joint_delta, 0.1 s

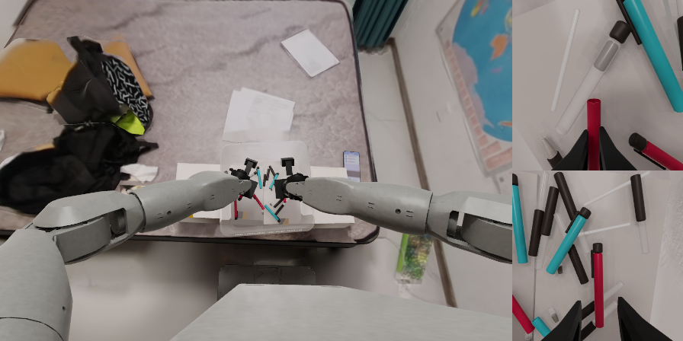R joints -39 -31 94 83 -104 -15 -48, 446 -45 195, 28 7 -96, 12 -99 -4, 29. L joints 36 32 -89 -73 88 31 -34, 461 112 142, 21 -4 -98, -35 -94 -4, 9. Torso joints -105. Base. Head 0 68. Camera 160 58 1094, 37 1 -93, 2 -100 0

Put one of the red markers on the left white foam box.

R501500502500500500500499 L500502502495503503493491
